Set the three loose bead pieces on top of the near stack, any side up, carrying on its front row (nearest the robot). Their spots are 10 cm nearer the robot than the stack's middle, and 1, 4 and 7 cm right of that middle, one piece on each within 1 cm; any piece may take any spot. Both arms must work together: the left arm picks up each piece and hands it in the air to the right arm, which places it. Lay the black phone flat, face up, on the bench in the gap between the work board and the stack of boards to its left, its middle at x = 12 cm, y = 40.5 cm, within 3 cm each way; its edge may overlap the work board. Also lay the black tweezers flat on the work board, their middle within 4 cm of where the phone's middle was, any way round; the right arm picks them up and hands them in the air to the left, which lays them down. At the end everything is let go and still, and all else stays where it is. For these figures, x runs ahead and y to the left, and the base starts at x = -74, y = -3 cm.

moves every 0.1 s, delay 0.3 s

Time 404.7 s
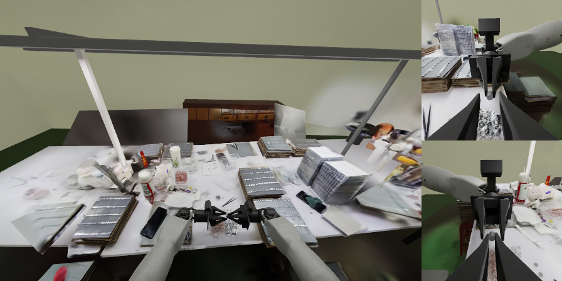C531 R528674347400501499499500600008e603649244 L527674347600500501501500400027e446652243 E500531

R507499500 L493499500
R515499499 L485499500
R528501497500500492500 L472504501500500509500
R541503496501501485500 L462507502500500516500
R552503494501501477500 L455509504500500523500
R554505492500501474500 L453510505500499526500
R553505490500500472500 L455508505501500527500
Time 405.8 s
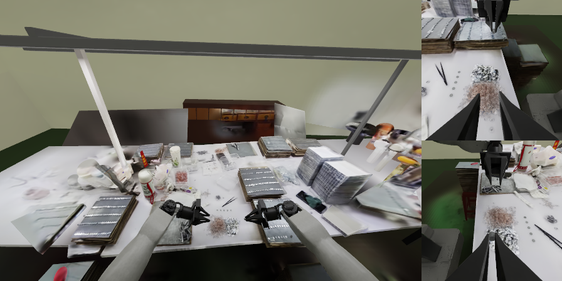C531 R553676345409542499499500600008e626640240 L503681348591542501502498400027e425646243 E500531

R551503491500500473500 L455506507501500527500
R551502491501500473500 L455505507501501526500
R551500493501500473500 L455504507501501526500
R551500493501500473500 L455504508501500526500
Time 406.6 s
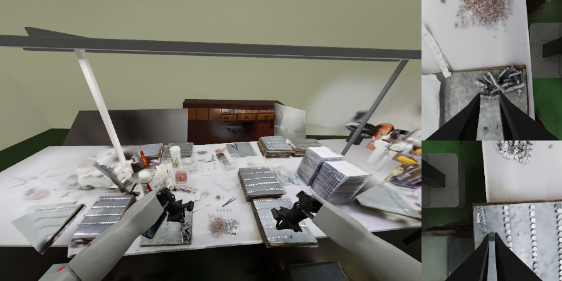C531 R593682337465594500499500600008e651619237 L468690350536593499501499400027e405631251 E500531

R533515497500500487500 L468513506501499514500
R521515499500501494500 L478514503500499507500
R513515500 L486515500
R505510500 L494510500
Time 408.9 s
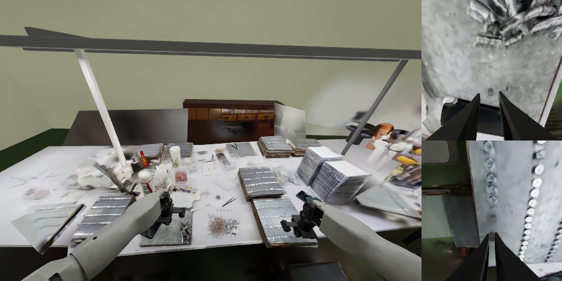C531 R617692334501600501499500600008e657612236 L445702353500600500502500400027e402627256 E500531

R502502500 L498503500
R502501500
R502501501 L499501500
hold
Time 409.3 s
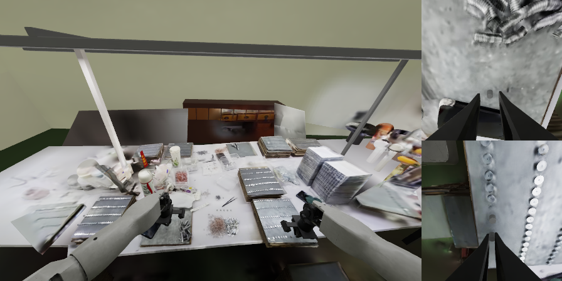C531 R618693334500600501499499600008e656613236 L445704352500600500502500400027e402627255 E500531

hold
hold
hold
R500499500500500500521 L500499500500500500480
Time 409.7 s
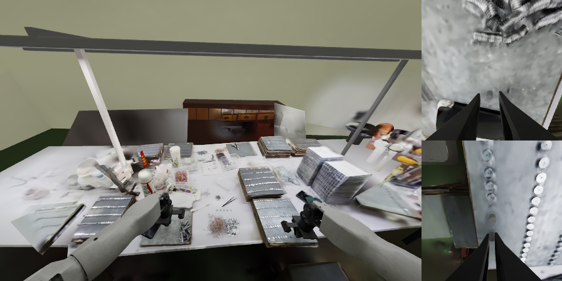C531 R618694334500600501499499600008e656613236 L445705352500600500502500400027e402627255 E500531

R500498500500500500521 L500499500500500500480
R500498500500500500512 L500499500500500500492
hold
hold
hold
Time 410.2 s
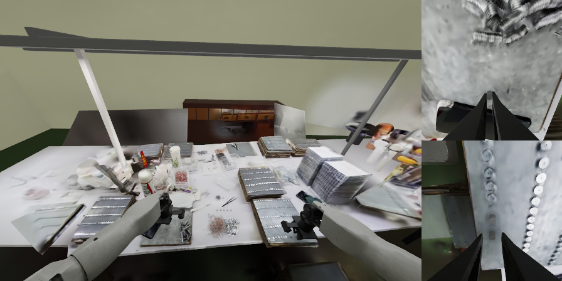C531 R618694334500600501499499600027e656613236 L445705352500600500502500400008e402627255 E500531

R500494500 L500494500
R500489500 L500489500
R492481501500500504500 L506480500500500496500
R485475502500500509500 L512472500500500492500
R469478506500500518500 L525473500501500484500
R456487507500499524500 L536479497501500477500
R448494506499499526500 L543487491500500474500
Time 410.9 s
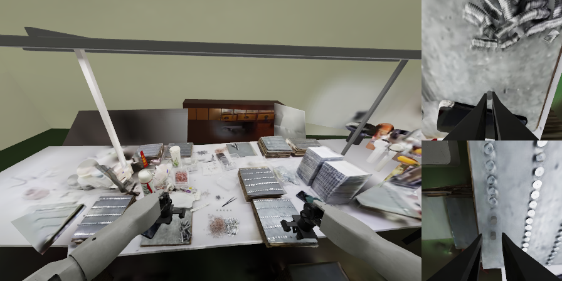C531 R615691334496600500499500600027e656613236 L447701352504600499502499400008e402627255 E500531

R443498504499500527500 L546492488499501474500
R444497504499500528500 L549490489499501473500
R446495506499500528500 L548487492499501473500
R448492509499500527500 L546486494499500473500
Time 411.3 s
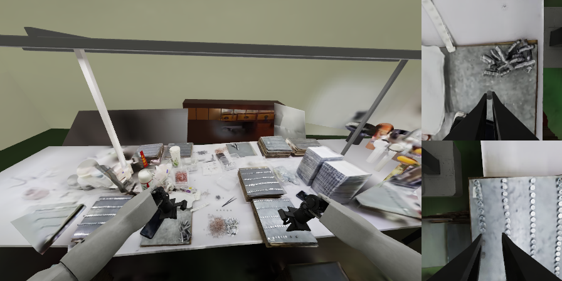C531 R599683338464593501498498600027e653616236 L460691353536593502503501400008e402630251 E500531

R447492509499500527500 L545486495500500474500
R445492508500500528500 L545488493499500474500
R445493507499500528500 L546488492499500473500
R445493506499499528500 L547487493499500473500
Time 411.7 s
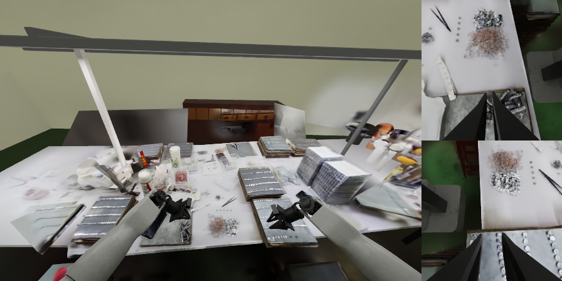C531 R578680341431572500498499600027e643627237 L480685351569572501501500400008e410637247 E500531

R446491508499499528500 L547487494499500473500
R445490509499500528500 L547485495500500473500
R444489509500500527500 L548484495500501473500
R450489509500500522500 L545487494499501478500
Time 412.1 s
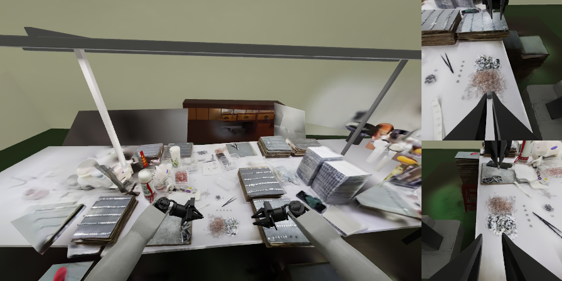C531 R557677344408540499498499600027e628638239 L498679349591540502502500400008e422645243 E500531

R456491507500500517500 L542490496499500483500
R468493504500500510500 L530493498500500490500
R479495503500500504500 L520496500500500496500
R489497502 L511497501
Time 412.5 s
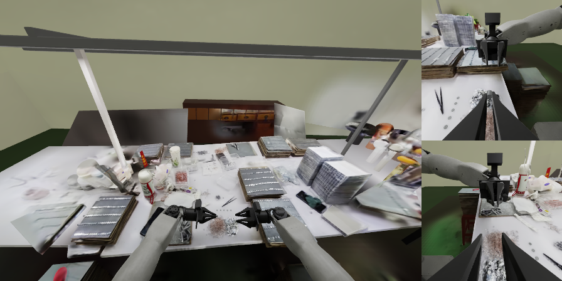C531 R536674346400507499499500600027e611647242 L515674347600507501501500400008e436650242 E500531

R495497503 L506498501
R496497502 L504499501
R496498502 L504498501
R497498501 L503498501
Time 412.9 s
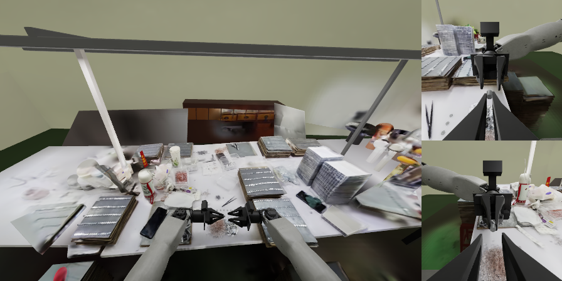C531 R528673346400500498498500600027e604649243 L523673346600500501501499400008e443652242 E500531

R498498501 L502499501
R499498501 L502499501
R499498501 L502498501
R499498501 L501498501
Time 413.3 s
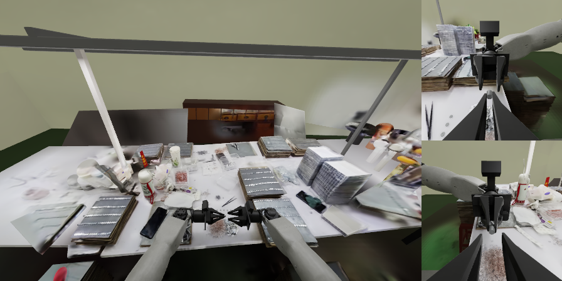C531 R528673347400500499499500600027e604649243 L524673347600500502502499400008e444652242 E500531

R499498501 L500498501
R499498501 L500497501
R500498501 L500498500
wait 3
L501499500
L502498500
L504498500
L505498501
L506497501
L506497501
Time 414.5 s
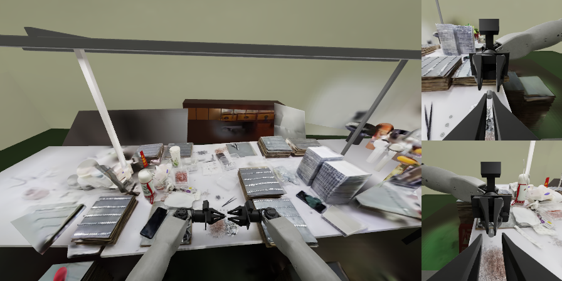C531 R528673347400500499499499600027e603649244 L525673347600501502502499400008e444652242 E500531

L504497500
L503498500
L502499500
L501499500
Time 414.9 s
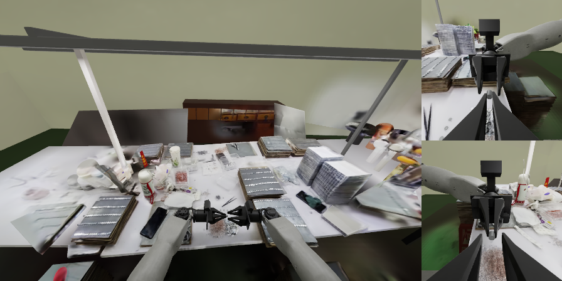C531 R528673347400500499499499600027e603649244 L526673347600501502502500400008e445652243 E500531

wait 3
R500499500500500500480
R500499500500500500480
R500499500500500500491
hold
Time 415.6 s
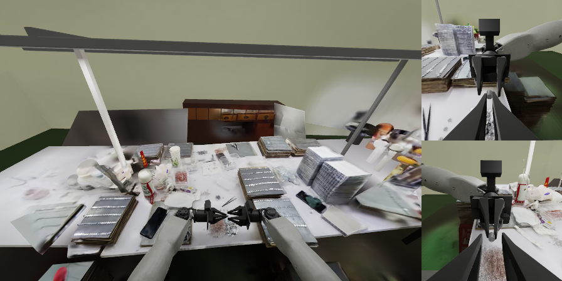C531 R528673347400500499499499600022e603649244 L527673347600501502502499400008e445652243 E500531

hold
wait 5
L500499500500500500521
L500499501500500500521
L500499500500500500513
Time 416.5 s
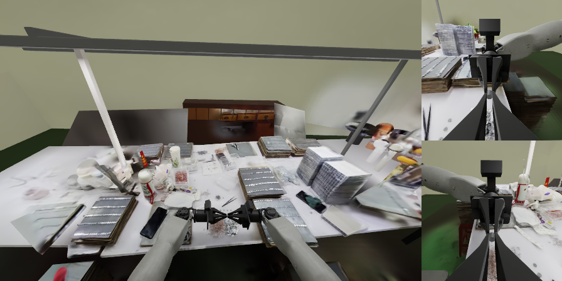C531 R528673347400500499499499600008e603649244 L527673347600501502502499400008e445652243 E500531

hold
hold
hold
hold
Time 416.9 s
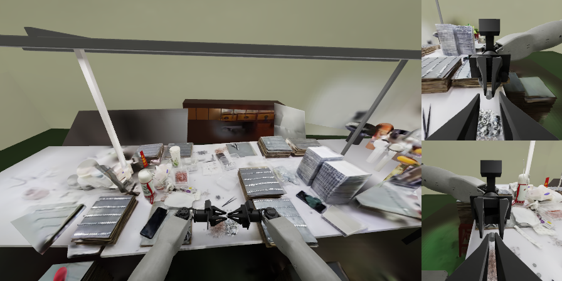C531 R528673347400500499499499600008e604649244 L527673347600501502502499400028e445652243 E500531

R507499499 L493499500
R515499499 L486499500
R530502496500499492500 L474502500507500505500
R543503495500500485500 L462504502513499510500
R555504494500501477500 L457505503518499514500
R558504492500501474500 L458507502519500516500
R557505488500499472500 L461507499520502517510
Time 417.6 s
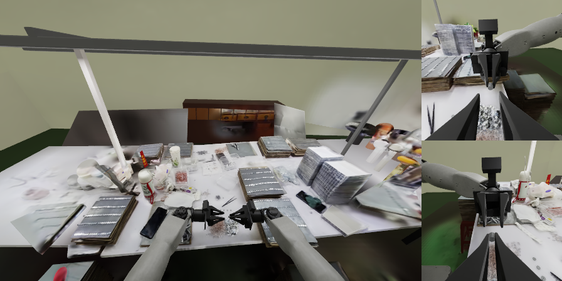C531 R533674346400507498498500600008e608647243 L522673347600505501501505400028e441652243 E500531

R557505488501500472500 L462506500520503516510
R557505488501500472500 L462506499519504516512
R556505487500500472500 L462507499518505517507
R555505488499500472500 L462507499518506517510
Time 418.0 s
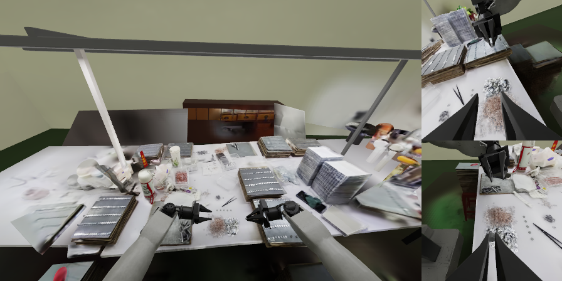C531 R555676345409541500499499600008e627639240 L506676349596526505496533406034e428648241 E500531

R555503489500500473500 L461506500518507517507
R555503489500499473500 L462505500518509518510
R555502490500500473500 L462505500517509518507
R555500491500500473500 L463505500516510517510
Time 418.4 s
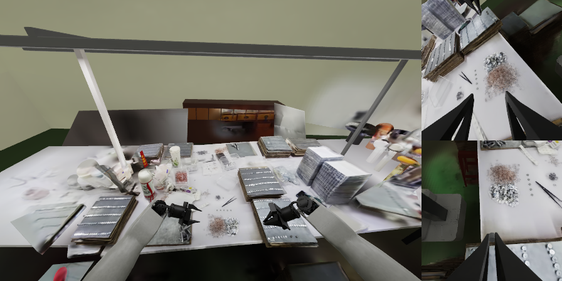C531 R577679341432574500499500600008e643627237 L491679349588547508478553418047e417644239 E500531

R554500490500500473500 L462503501515511517507
R555502491500500473500 L462504501514512518510
R554504491500500474500 L462503502514513518507
R544510493500500481500 L463502502513514518510e472475505
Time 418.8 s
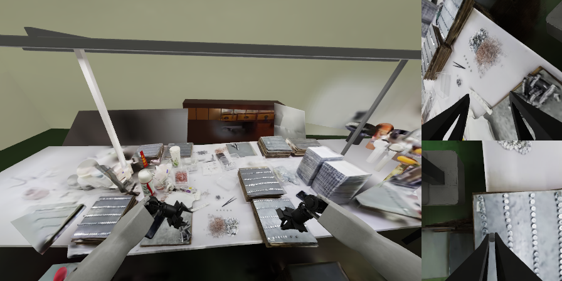C531 R599682337466594500499499600008e654616235 L477682348574566510453562437059e407639238 E500531

R533515495500500488500 L463503501512514518507e469472506
R520516497499500495500 L458501503511515519510
R511516498 L457499505511515519507
R505510499 L462500504509516518510e474469509
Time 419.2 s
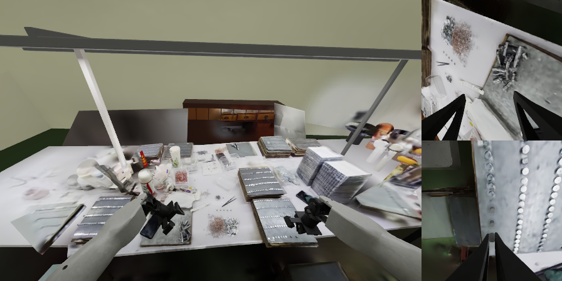C531 R619685334497600501499499600008e659609235 L463686348557581511428556460071e399632239 E500531

R502506499 L465503500507517517507e466455515
R501504499 L457501503507518520508e463446520
R501504499 L447494510509518522506e466443522
R500503499 L445495513508521523500e471443525
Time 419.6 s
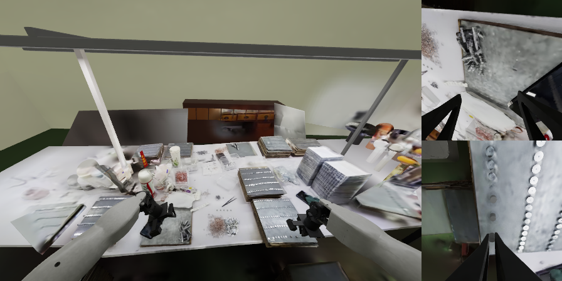C531 R624690334500600501499499600008e659609234 L450689347538592511410540484083e390623241 E500531

R500502499 L444500511507523525500e476443527
R499501498 L447512509505522524500e484451528
R499501498 L449520511504521523500e491461528
L457522512503516518500e496470526
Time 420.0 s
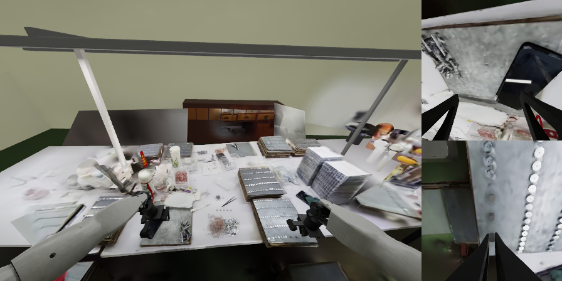C531 R624691335500600501499499600008e659610234 L439690348521597512402521504089e381610247 E500531

L465520514503511513500e500477524
L476512514502506508500e501481520
L487504513502503504500e501486515
L497497512
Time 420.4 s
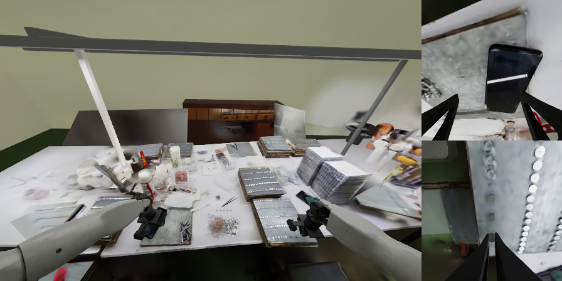C531 R624691334500600501499499600008e658610234 L431697348507599511402505521089e379602253 E500531

L502496509
L503501502
L502501500e500489509
Le499488508
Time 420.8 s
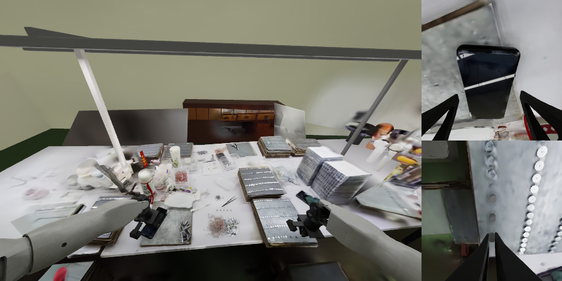C531 R624691334500600501499499600008e658610234 L425700351502599513403499525089e379597258 E500531

L499496504
L500491510
L499494506
L500501497
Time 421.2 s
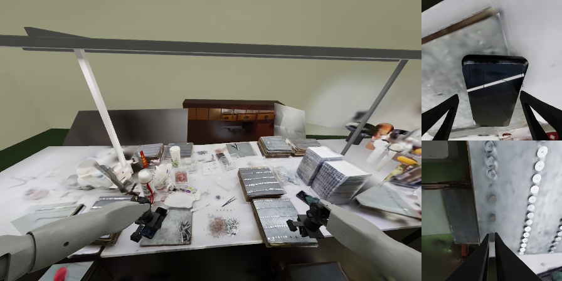C531 R624691334500600501499499600008e658610234 L426703349502599511404499526089e379596260 E500531

L499503495
L500501498
hold
hold
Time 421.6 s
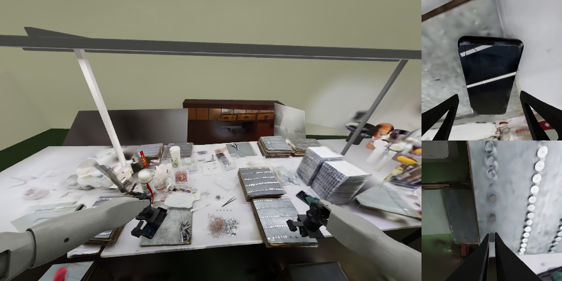C531 R624691334500600501499499600008e658610234 L425700352502599514403499526089e379595260 E500531

hold
R501500500 L501503502500501500500
R502502500 L501506504
R502502500 L501505503500502501500
R502503500 L502504502
R502503500 L501504503500502500500e503496507
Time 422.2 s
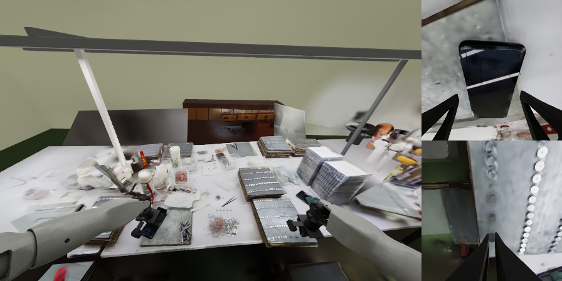C531 R624692334500600501499499600008e658610234 L426701352503599513403499526089e380595261 E500531

R502503500 L500504504e503496507
R502503499 L500501506
R502502500 L501499507
R502501500 L501500505
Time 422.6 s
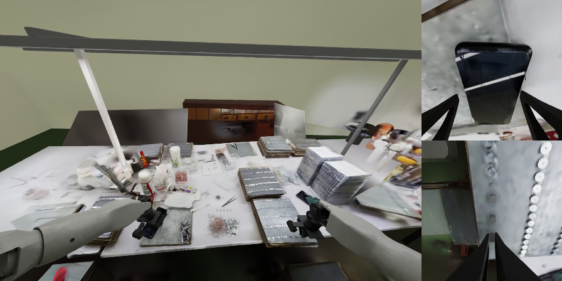C531 R625693334500600501499499600008e658610234 L426705352503599512404500528089e381596262 E500531

L500500504
L500500503
L501499502
L501499502
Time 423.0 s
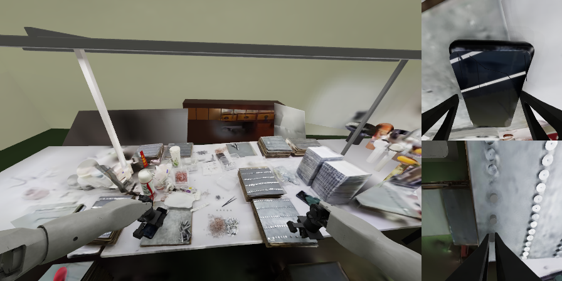C531 R625694334500600500499500600008e658611234 L426706353503599512404499528089e382596264 E500531

L500499502
L501499502
L501499502
L500499502
L501499502
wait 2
